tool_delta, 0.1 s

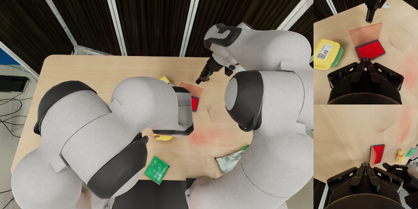R 231 813 456, -43 87 -24, -26 -38 -89, 1. L 115 845 342, 43 83 35, 73 -10 -68, 1. Camera 898, 1 93 37, 100 -1 0

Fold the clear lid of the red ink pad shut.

R498501500500500500499 L501499499500501500499
